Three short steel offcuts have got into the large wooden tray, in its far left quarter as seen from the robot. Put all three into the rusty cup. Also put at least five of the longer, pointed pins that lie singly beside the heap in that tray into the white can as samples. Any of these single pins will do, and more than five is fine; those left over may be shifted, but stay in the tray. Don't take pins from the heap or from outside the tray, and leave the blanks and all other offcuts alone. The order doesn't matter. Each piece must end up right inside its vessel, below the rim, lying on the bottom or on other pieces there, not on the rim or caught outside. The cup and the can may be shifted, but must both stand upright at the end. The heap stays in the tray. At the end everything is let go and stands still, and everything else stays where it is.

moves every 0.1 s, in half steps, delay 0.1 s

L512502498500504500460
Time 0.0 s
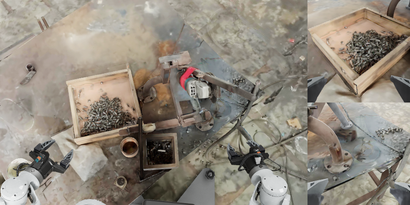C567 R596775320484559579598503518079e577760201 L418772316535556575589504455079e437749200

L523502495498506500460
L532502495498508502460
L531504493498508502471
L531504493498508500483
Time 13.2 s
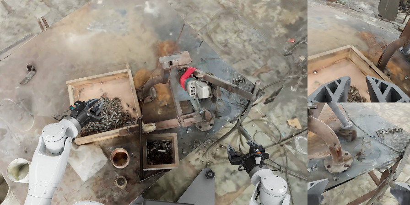C567 R596775320484559579598503518079e577760201 L452769365546545577589476460018e410745237

L461538549476468493500e504506548
L466542540474470495500e502504549
L467546529473472498500e504500546
L472546520471476500500e504498546
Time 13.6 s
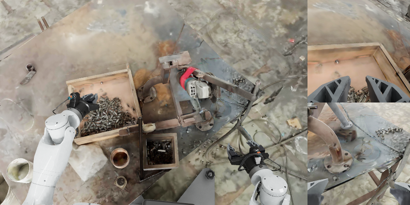C567 R596775320484559579598503518079e577760201 L443778374530557577594467488018e411746246

L472544512472478502500e503496544
L475540505472482504500e503496542
L477538499473484506500e502494540
L479532496475486507500e502492536
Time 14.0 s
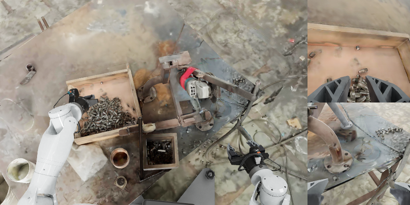C567 R596775320484559579598503518079e577760201 L437787376518572567594468510018e411745255

L480528494477490507500e501492535
L482524492479492507500e502492530
L481518490479494508500e502492528
L483514489483496508500e501492524
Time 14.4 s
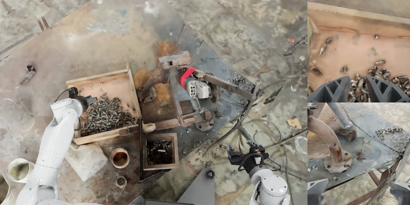C567 R596775320484559579598503518079e577760201 L433793374509583554595476521018e412744261

L486510493487496507500e500492518
L488508492489496504500e501494516
L492504493491498504500e501496512
L495502497e502498508
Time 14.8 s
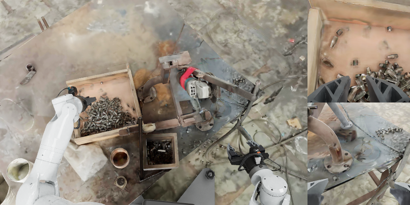C567 R596775320484559579598503518079e577760201 L430795372504589546595482526018e412742264

Le500500502
hold
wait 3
L499512504e506502507
L500540518494500501500e518506527
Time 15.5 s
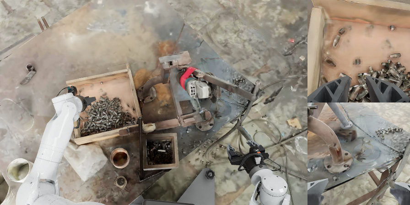C567 R596775320484559579598503518079e577760201 L430796372503589545595483527018e413742266

L503568532486500503500e536510552
L506578538485502505500e545506566
L506566536487502507500e542500563
L503542522489502506500e530498543
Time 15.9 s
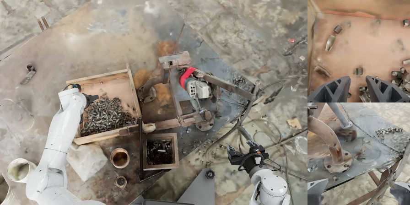C567 R596775320484559579598503518079e577760201 L430808378501593538596488527018e418743274

L502516510495502503500e514498519
L501502504
hold
hold
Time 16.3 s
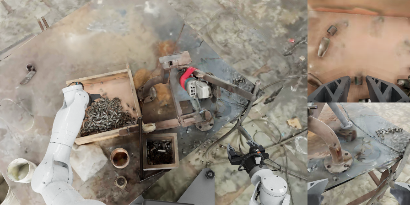C567 R596775320484559579598503518079e577760201 L430812380499594535596491526018e422743279

hold
L500500500500500500487
L500500500500500500487
L500500500502500500494
hold
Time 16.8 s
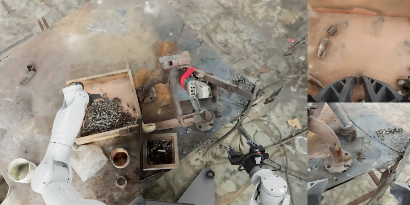C567 R596775320484559579598503518079e577760201 L430812380499594535596491526009e422743279

hold
hold
L499480494
L499462486
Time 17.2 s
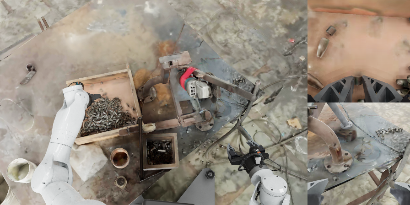C567 R596775320484559579598503518079e577760201 L430811380499594535596491526009e421743279

L502438479
L502426473e451460482
L507428468e442450479
L508442460
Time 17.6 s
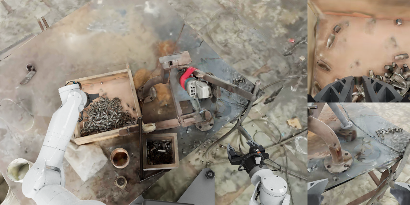C567 R596775320484559579598503518079e577760201 L431799375500594535596490527009e415739275

L529454453
L532458448
L518474470e473466487
L506492491e484474499
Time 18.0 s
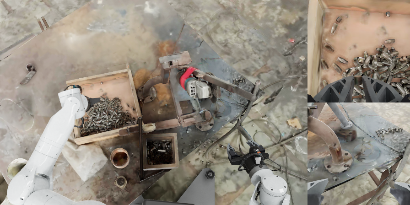C567 R596775320484559579598503518079e577760201 L435790366499594535596491527009e408734270

hold
L504500501
L504498501
hold
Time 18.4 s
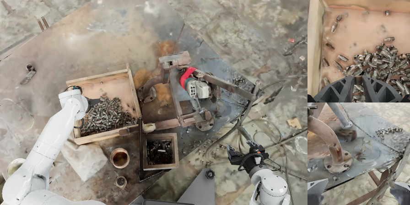C567 R596775320484559579598503518079e577760201 L435790365499594535596491526009e406731269

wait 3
L509500492498500498500e498498498
L529504465494500491500e491494488
L555506431488500482500e480486472
L576510394480500476500e473476461
L590506364474500475500e470468457
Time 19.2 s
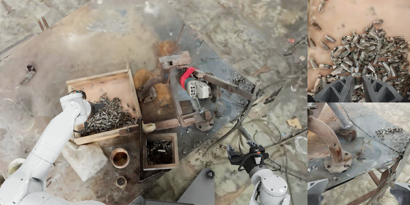C567 R596775320484559579598503518079e577760201 L444790356509595529595483528009e403729266

L595504343468502476500e470462457
L593498331464504477500e474460463
L578494338464504483500e479462470
L557492365469504488500e486468481
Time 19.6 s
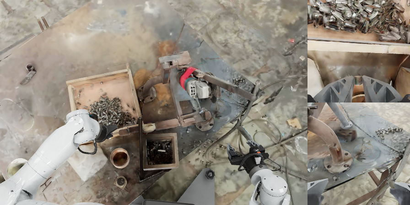C567 R596775320484559579598503518079e577760201 L464790324527596507590472533009e398722258

L533494413478502494500e491478488
L511498463492500500500e497490497
L500500492
hold
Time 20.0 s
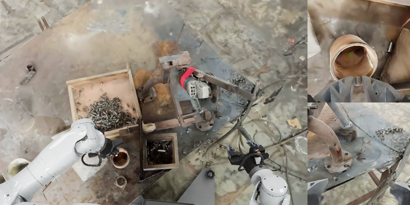C567 R596775320484559579598503518079e577760201 L470789309531595495590473535009e396718256

hold
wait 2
L502524502e506518501
L516572501e520556500
L537610490e535586499
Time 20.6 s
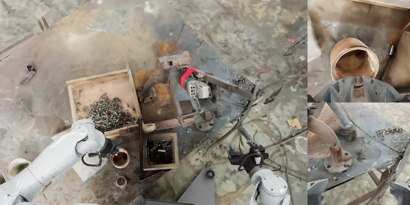C567 R596775320484559579598503518079e577760201 L470792311530595496590473535009e397720256

L539598480e532572497
L523548483e516534499
L507512494
hold
